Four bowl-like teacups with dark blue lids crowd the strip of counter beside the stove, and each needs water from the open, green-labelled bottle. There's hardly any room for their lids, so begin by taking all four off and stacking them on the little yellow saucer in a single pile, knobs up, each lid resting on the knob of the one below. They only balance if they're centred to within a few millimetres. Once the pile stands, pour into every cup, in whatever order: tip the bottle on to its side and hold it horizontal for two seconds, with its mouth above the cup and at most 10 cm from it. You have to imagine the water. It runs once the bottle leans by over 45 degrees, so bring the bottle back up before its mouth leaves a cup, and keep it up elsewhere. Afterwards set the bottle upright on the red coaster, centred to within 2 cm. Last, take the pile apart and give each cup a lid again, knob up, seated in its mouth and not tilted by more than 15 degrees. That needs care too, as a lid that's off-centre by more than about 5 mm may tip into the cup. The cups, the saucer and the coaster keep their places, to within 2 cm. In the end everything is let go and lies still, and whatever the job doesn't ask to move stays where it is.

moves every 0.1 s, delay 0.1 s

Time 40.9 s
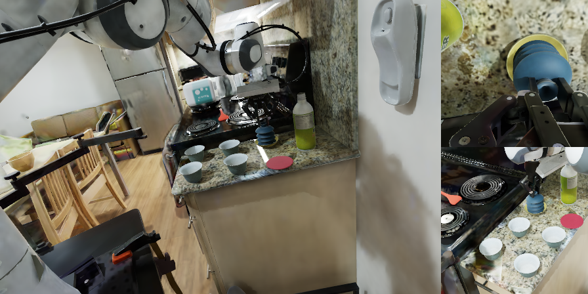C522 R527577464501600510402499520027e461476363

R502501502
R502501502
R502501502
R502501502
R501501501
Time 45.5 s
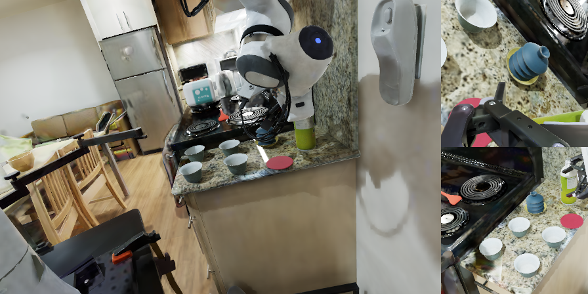C522 R532559433488556582574450545089e469451322

R520495490509537529500
R522495492510537529500
R524495493510535527500
R526496495510533526500
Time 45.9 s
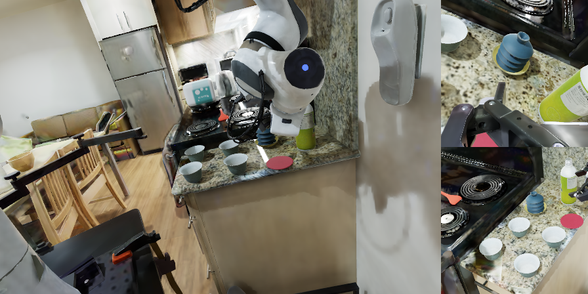C522 R537560428505549587595470511089e469450318

R528497496510529523500
R529498498510526520500
R531500500510522517500
R532501501509518514500
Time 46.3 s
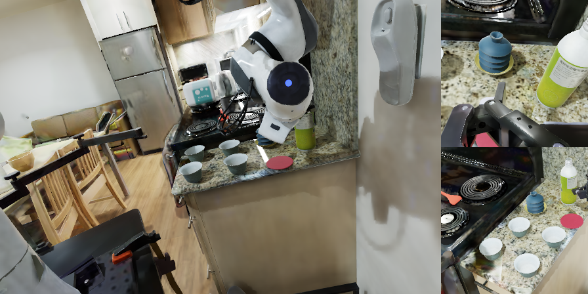C522 R542561423519547587598489485089e470451316

R535501502508514511500
R539501503507511508500
R535499505506509506500
R531499507506507504500
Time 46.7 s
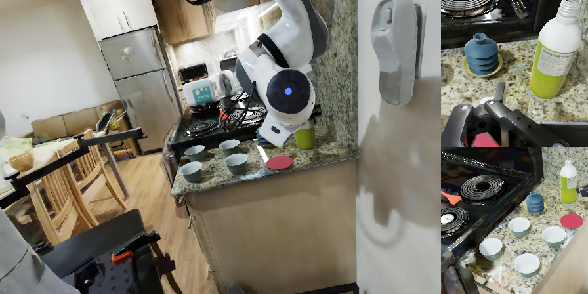C522 R547562421523546586597497476089e471452315

R524499509505505503500
R521498509504504502500
R519497509504504502500
R518496509504503502500
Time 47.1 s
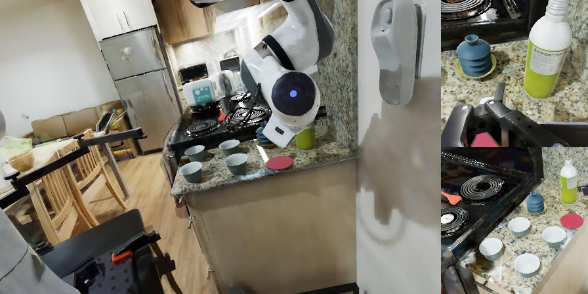C522 R549563421524545586597498474089e472454314

R518496509504503502500
R517497509504503502500
R516497509504503502500
R512498508503502501500
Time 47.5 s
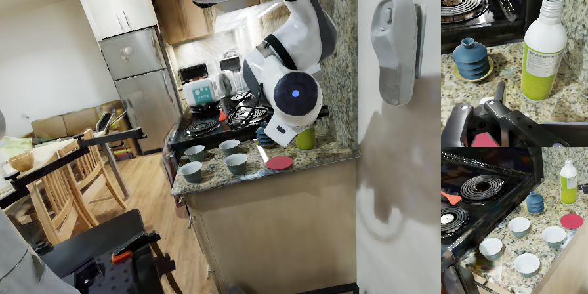C522 R551562422525544586596500472089e473455315

R507499506
R503499504
R501498501
R500498499
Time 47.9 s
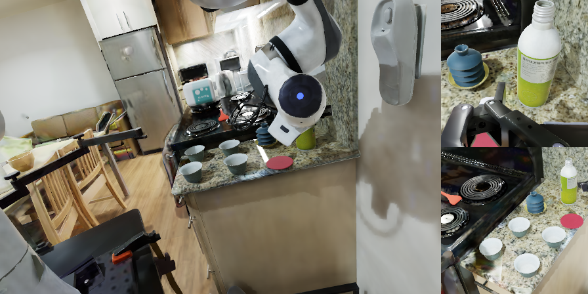C522 R553562424526542587596501471089e474457315

R499498498
R498499498
R498499498
R498498499
R498498499
R498498499
R498498499
R498498499
R499500503
R501501508
R504506518
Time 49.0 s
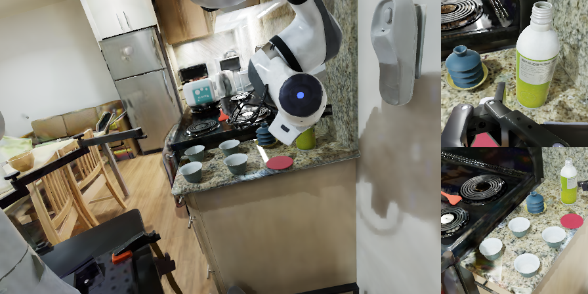C522 R553562424526542587596501471089e474457316

R509509526
R513513532
R516519535
R519524535
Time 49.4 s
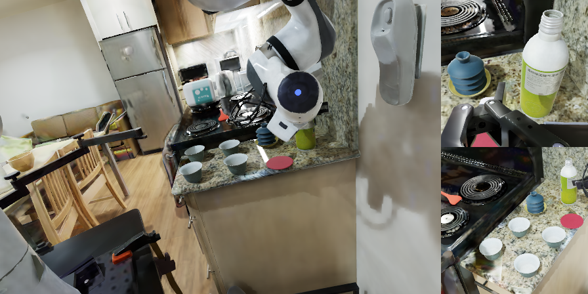C522 R553562431525542587596500473089e475459321

R520527535
R521528533
R521528532
R520525526
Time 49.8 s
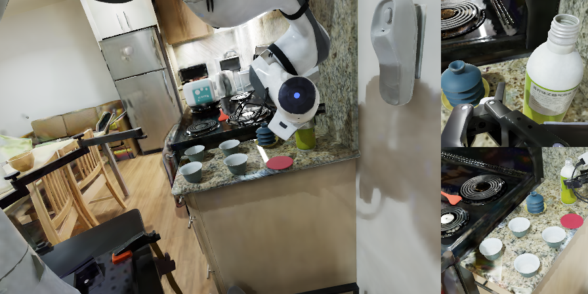C522 R556566441525542587596501472089e477466327

R518523521
R516519513
R514517508
R512514504
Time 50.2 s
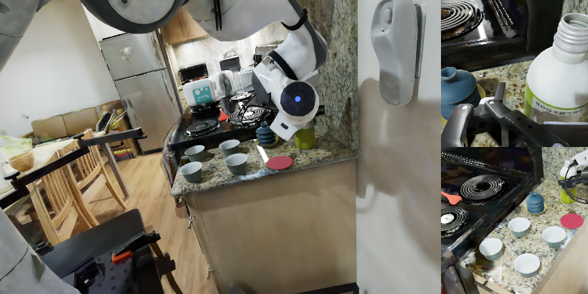C522 R558569447525541588596501472089e478471331

R511513501
R509512500
R508512499
R507513499
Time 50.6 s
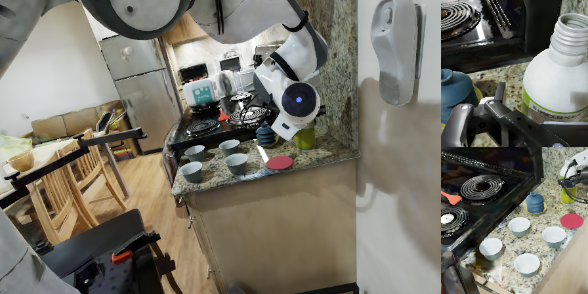C522 R559569447525541588596501472089e479473332

R507513499
R506511500
R504508501
R503503502
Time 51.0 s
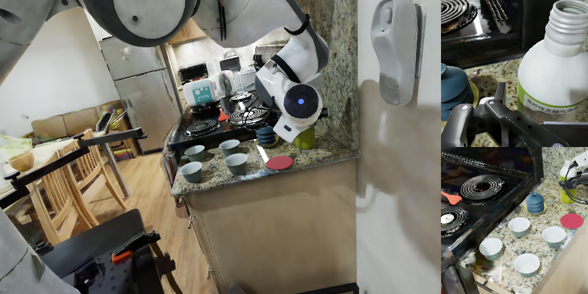C522 R560573447526543587596500471089e479474332

R501499502
R500497501
R499497500
R499498499
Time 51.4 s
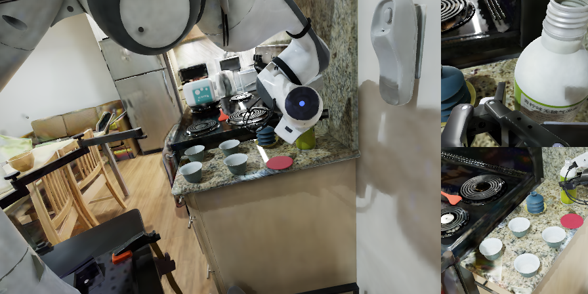C522 R561573447526543587596500471089e480476333

R498499499
R499499498
R499499498
R499499498
R499499498
R499499499
R498499499500499500460
R498499499500499500460
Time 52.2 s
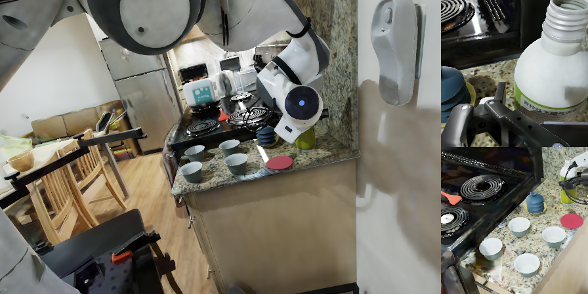C522 R561573447526543587596500471086e480476333

R498499499500499500460
R498499499500500500460
R498499499500500500460
R498499499500500500460
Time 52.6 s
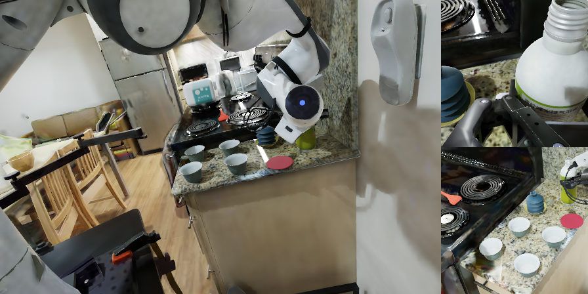C522 R561573447526543587596500471064e480476333

R498499499500500500460
R498499500500500500460
R498499500
hold
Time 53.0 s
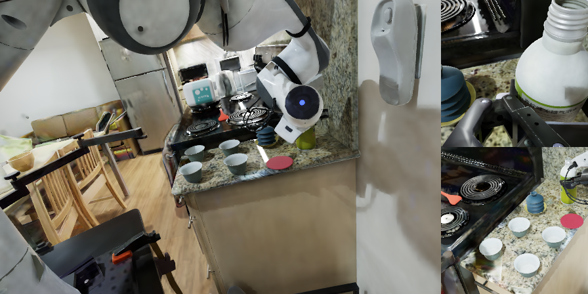C522 R561573447526543587596500471064e480476332

hold
hold
R500496500
R501493500
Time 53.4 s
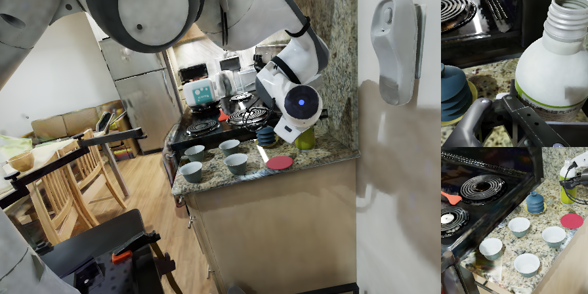C522 R560573447526543587596500471064e480475332

R499484498500499501490
R496476497499498502490
R481470487498496504490
R466468477497493506490
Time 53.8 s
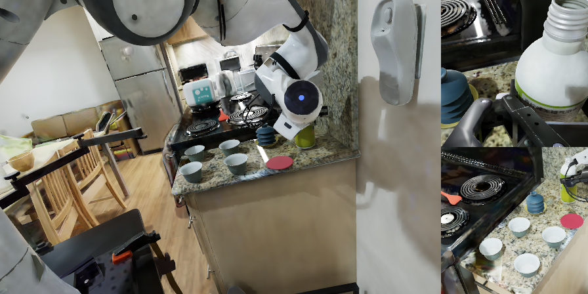C522 R560568446525543586596502471064e478470331

R444468465496490509490
R427469457495488512490
R413472457494486514490
R403474460493485514490
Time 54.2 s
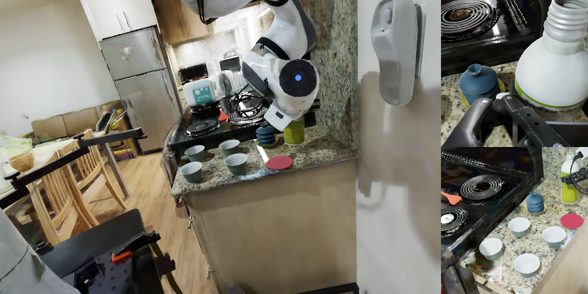C522 R545560437513548587597510480064e471456325

R397477475492485514490
R394479488492485514490
R397482509492486514490
R402485525492486514490
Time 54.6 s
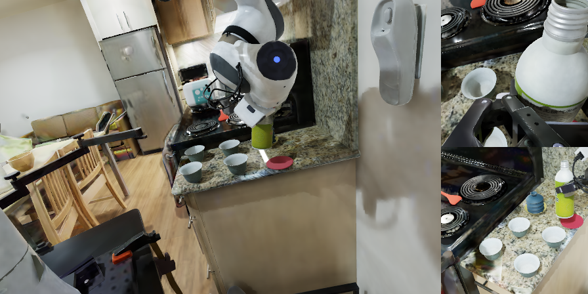C522 R517556432495554584597523492064e460442323

R412491542492486513490
R420496554493486513490
R436502555494487512490
R451507552496489511490
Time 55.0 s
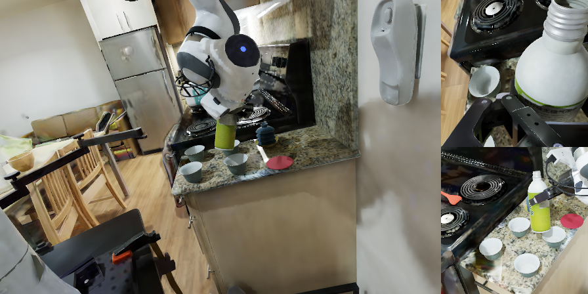C522 R490555443476560577594535502064e453437328

R472512542498492508490
R488518535500494506490
R495525520494497513490
R495530510488498520490
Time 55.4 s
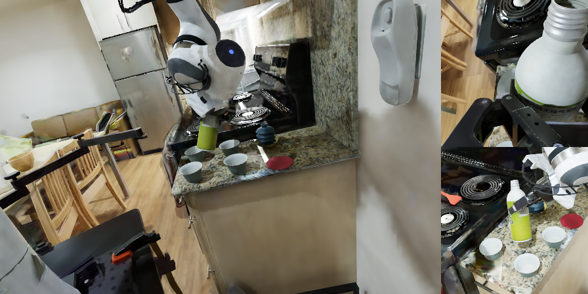C522 R479559450467561572590542506064e453440333

R491515504482499528490
R488498501478499532490
R488496501476499534490
R490501501475499534490
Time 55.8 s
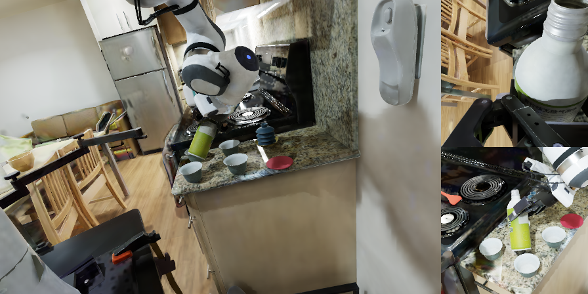C522 R474562447448562559574567494064e457444337

R492515502474499534490
R494527503475499534490
R498534505477499531490
R501535507479498528490
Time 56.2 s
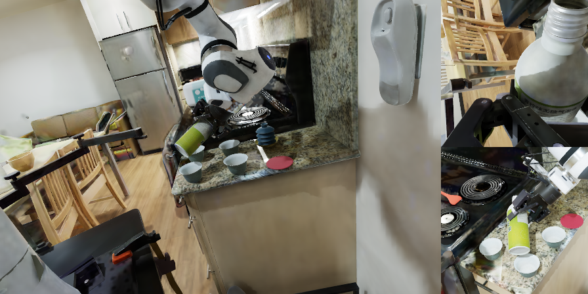C522 R470564444429555544548584474064e461451341

R505530509483498522490
R506524511487497517490
R507517511492497511490
R507511510496497506490
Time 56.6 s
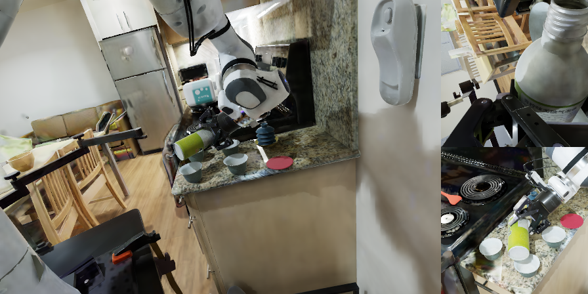C522 R469571444419545538530587461064e468462345

R507507508498497502490
R506505506498496500490
R505505504499496499490
R504505504499496499490
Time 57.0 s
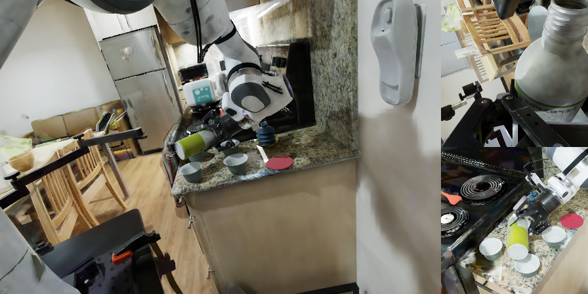C522 R470571445418544537528587460064e469466346

R504506505
R505504505
R506501504
R505499502
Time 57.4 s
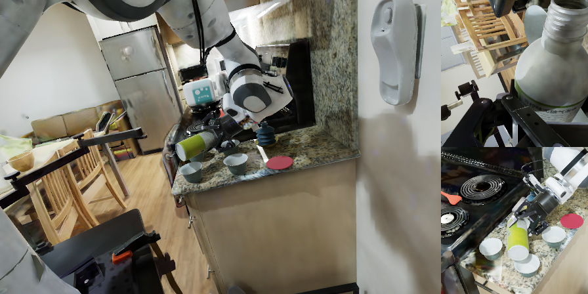C522 R470573446417544534530587460064e469468348

R503498501
R501498500
R499498499
R498499499
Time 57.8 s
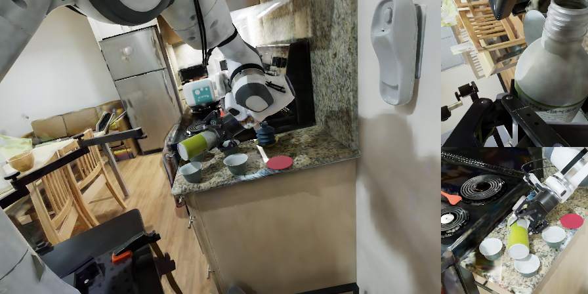C522 R471573446417544534530587460064e470469348

R498499499
R498499499
R498499499
R498499499
R498499499
R498499499
R498499499
R499499499
R499498499
R500498499
R500498499
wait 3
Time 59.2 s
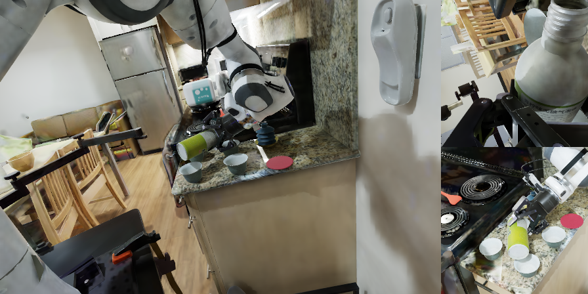C522 R470573446417544534530587460064e470469348

hold
hold
hold
hold
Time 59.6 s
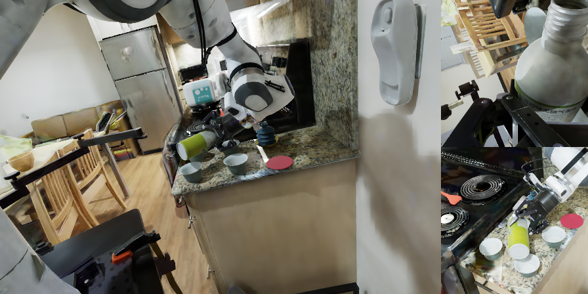C522 R470573446417544534530587460064e469467347

hold
R501498502503501497490
R501495502505501494490
R503488503510501487490
R503482503515500481490
R505475503520500475490
R505470503522500471490
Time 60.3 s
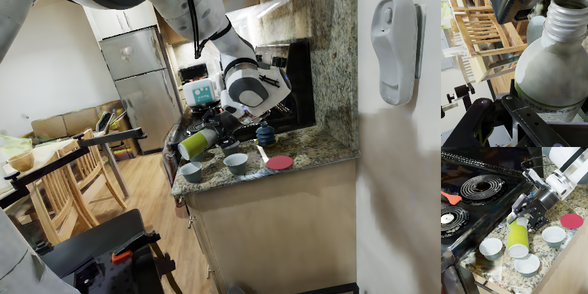C522 R472569448424551541542586471064e466461345

R508472503524500467490
R510475502525500465490
R513491503526500464490
R515506505526500464490
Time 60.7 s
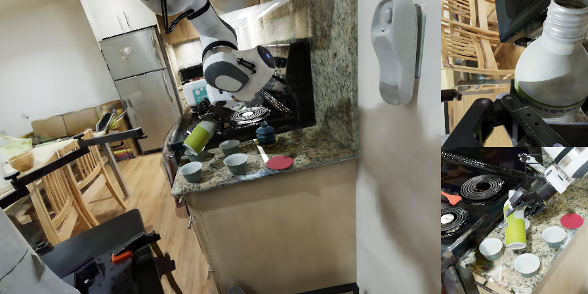C522 R476562452444560556569572491064e460449341

R511504506524499467490
R507495508521497470490
R489479510518495476490
R473466513515493481490
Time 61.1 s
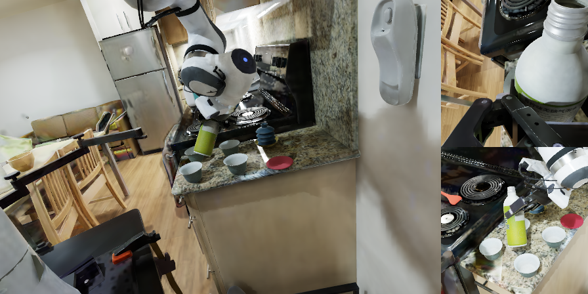C522 R477562454461560570587548507064e455443338

R456469511511492488490
R446477509506492492490
R441489504501492498490
R441498502498492502490
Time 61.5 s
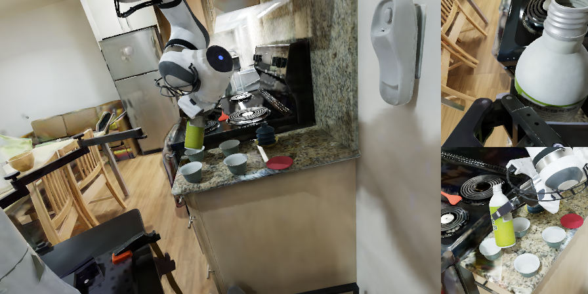C522 R462555457460558571590540519064e450439337

R450516500494494506490
R458530499491496509490
R470537497488498511490
R480540497485498513490
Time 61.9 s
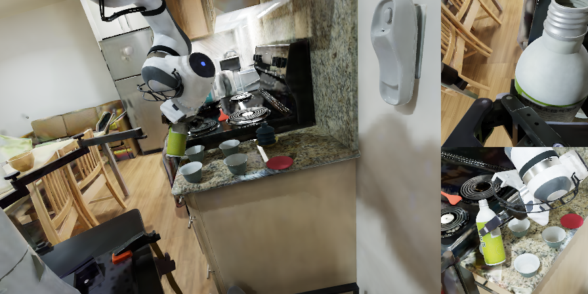C522 R447561455452560564586547521064e448439339

R486534495479499519490
R487525494475500525490
R489515497472501529490
R491510498470501530490
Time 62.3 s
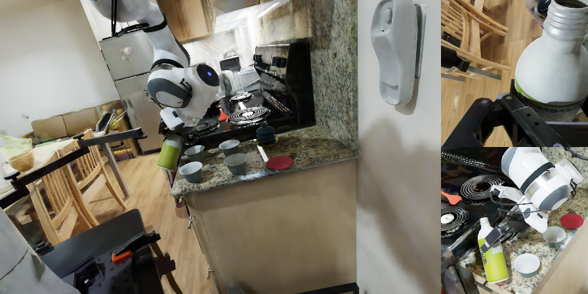C522 R441570449439563548575566508064e451443343

R493508500469501530490
R495509502469500530490
R497509505471500528490
R500510507473500525490
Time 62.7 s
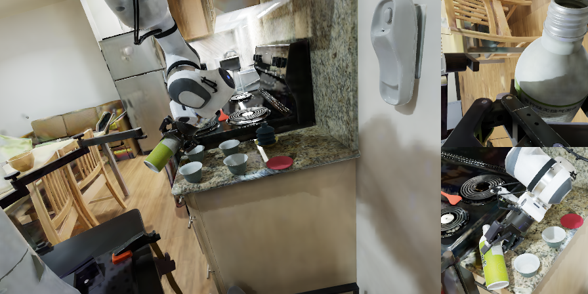C522 R437570445422555531553583484064e454449347

R502510509479499520490
R503509509483499516490
R504508510490499510490
R504506509494498506490
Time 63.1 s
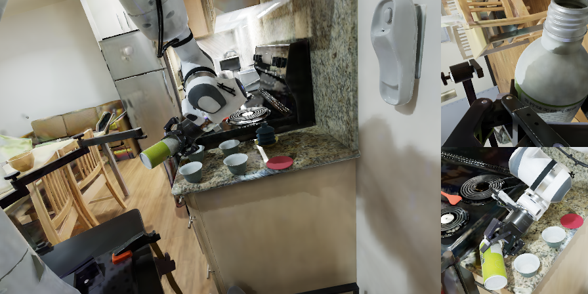C522 R437571445414546523538587467064e459456351

R504505508497498503490
R504504506498497502490
R504504505498497501490
R504504505498498501490
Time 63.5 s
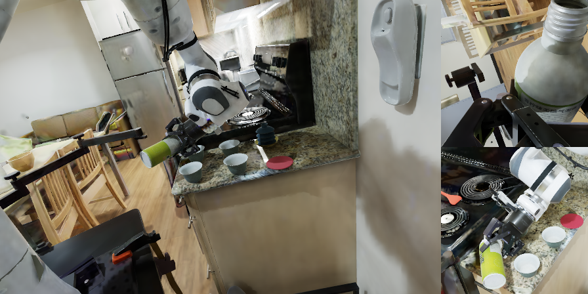C522 R437572446413544521536587466064e460459353

R504504506
R503503505
R503501503
R502500502
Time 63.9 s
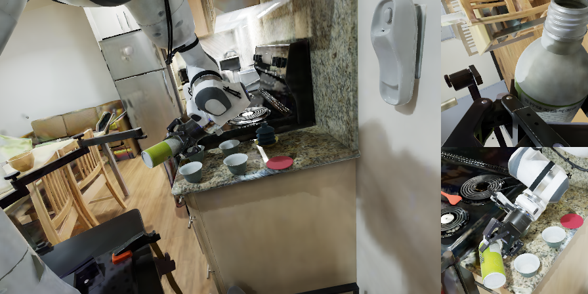C522 R437573447412544520536587465064e460461354

hold
hold
R499498499
R499499498
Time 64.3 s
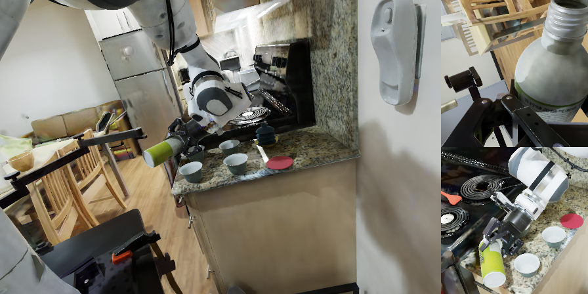C522 R438573447412544520536587465064e460461354

R499499498
R499499498
R499499498
R499499498
R499499498
R499499498
R499499498
R499499498
R499499499
R500498499
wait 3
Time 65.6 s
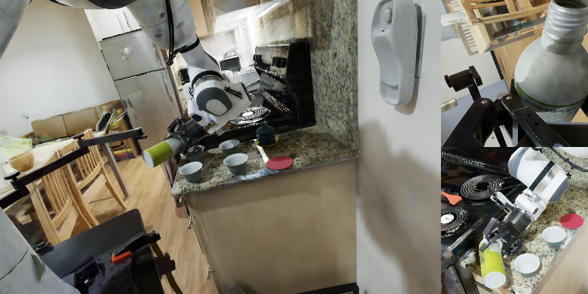C522 R438573447412544520536587465064e460461354

hold
hold
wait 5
R500501502504500497490
R500500502507500495490
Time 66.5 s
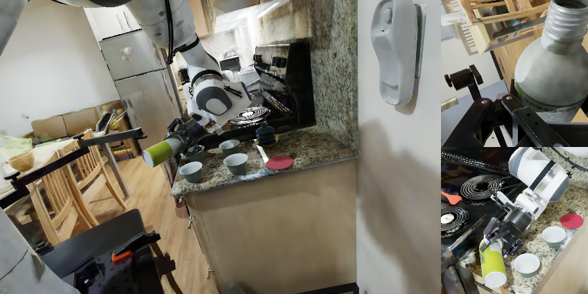C522 R438572447413544520536587465064e460460354

R501500503513500489490
R502498504518500484490
R504496505524500479490
R505493505527500475490
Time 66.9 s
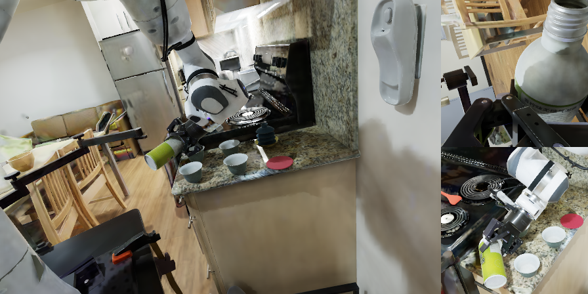C522 R439573449418551527547586479064e458456352

R507491506530501472490
R509490506531501470490
R512488508532500469490
R515486509532500469490
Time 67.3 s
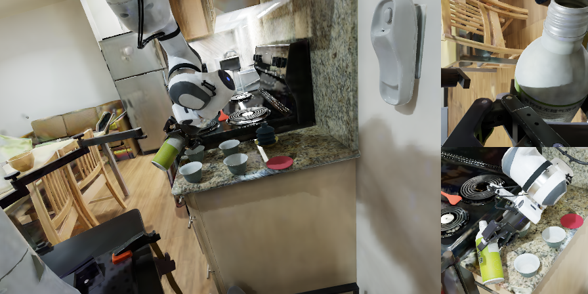C522 R442571453435560546569572504064e453447347

R516475505528499472490
R516464501525499475490
R515454481520500479490
R514447463518500482490
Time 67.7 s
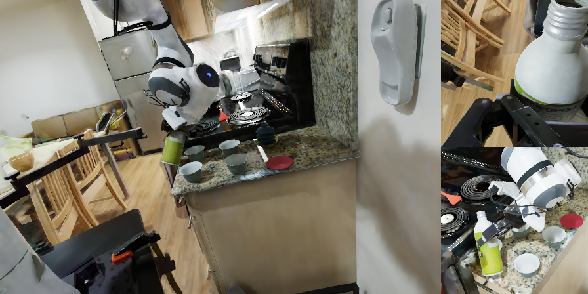C522 R446563455449559563584550521064e448439340

R510457440511500487490
R505466425506500492490
R498485420500500498490
R493498420496500503490
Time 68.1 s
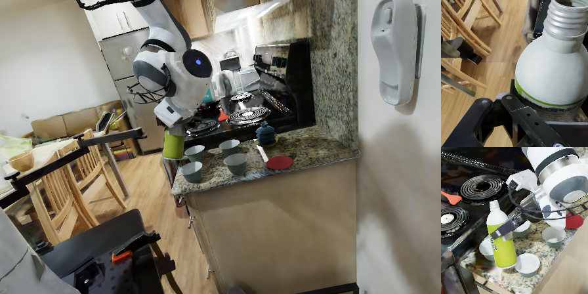C522 R450554438455558568589540524064e437430331

R490518437493500507490
R490532453491499509490
R489538470490498511490
R489539483489499514490
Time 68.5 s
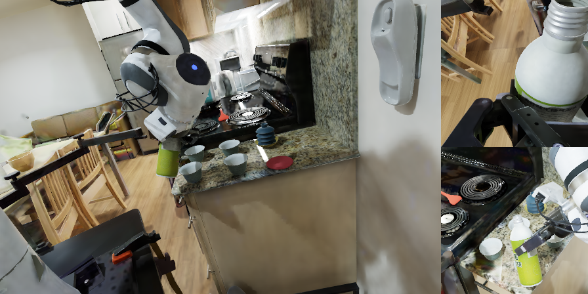C522 R447562419453562562587546520064e433427326

R488532489482500520490
R488526491476500526490
R489517495471500529490
R490511499470501531490
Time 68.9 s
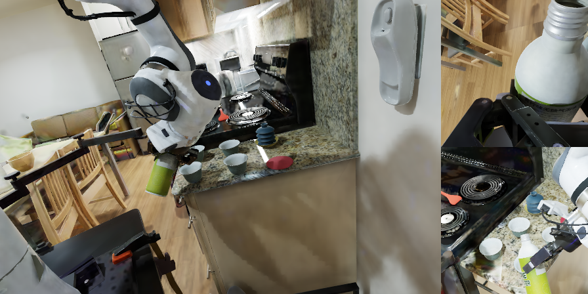C522 R442571411439563548575566508064e441431328

R492508501470501531490
R494507502470501530490
R497507504472501528490
R500507506474500526490
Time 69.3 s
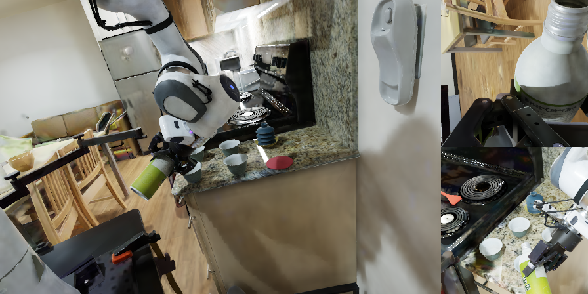C522 R438572408423556531554583484064e450437331

R502507507479500521490
R504506508484499517490
R504505508490499511490
R505504508494499507490
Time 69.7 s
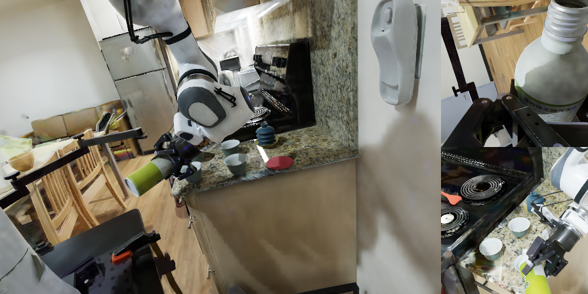C522 R438573408414547522539586468064e457443335

R504503507497498504490
R504501506498498503490
R504501505498498502490
R504501504499498502490
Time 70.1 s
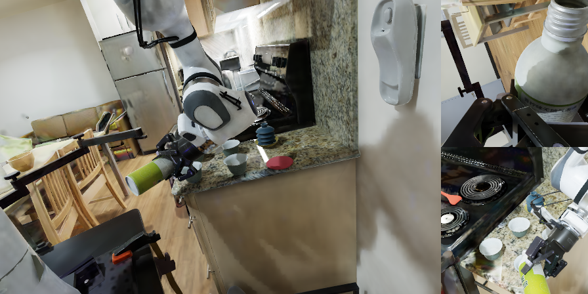C522 R438573408413545522537587466064e459445336

R504502504
R502502503
R501502502
hold
